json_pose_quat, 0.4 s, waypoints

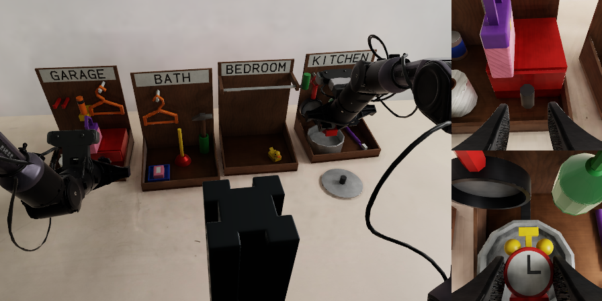R 528 -316 76, 50 3 -87, 7 -100 0, 37. L 426 234 70, 87 1 -50, 1 -100 0, 31. Camera -132 -8 579, 76 -5 -65, -7 -100 0
{"right": {"position": [0.528, -0.316, 0.076], "rotation": [0.007, -0.965, -0.035, -0.258], "gripper": 0.037}, "left": {"position": [0.426, 0.234, 0.070], "rotation": [0.001, -0.866, -0.004, -0.500], "gripper": 0.031}}

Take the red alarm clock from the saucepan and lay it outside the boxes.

{"right": {"position": [0.528, -0.316, 0.082], "rotation": [0.008, -0.966, -0.032, -0.258], "gripper": 0.027}, "left": {"position": [0.426, 0.233, 0.069], "gripper": 0.032}}
